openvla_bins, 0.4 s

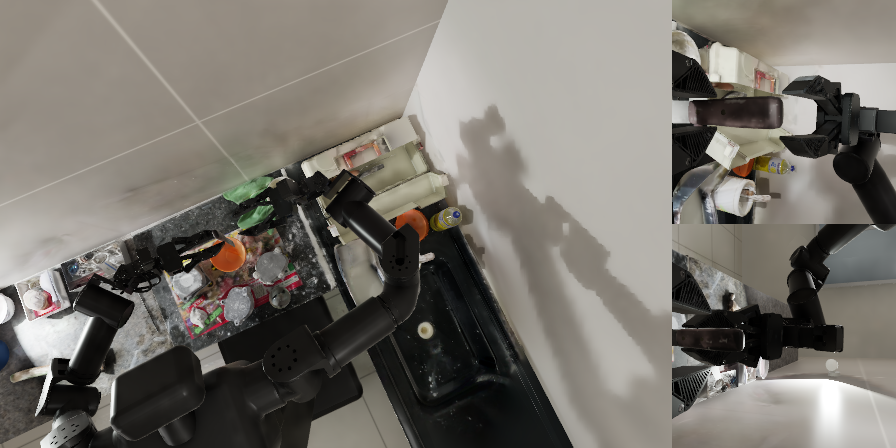R -259 1 1126, -89 43 15, -41 -90 13, 45. L -331 44 1181, 87 -38 33, 45 88 -17, 25. Camera 1490, 0 -14 -99

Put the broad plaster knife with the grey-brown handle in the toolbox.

128 128 128 128 128 128 111 132 124 127 133 128 133 0
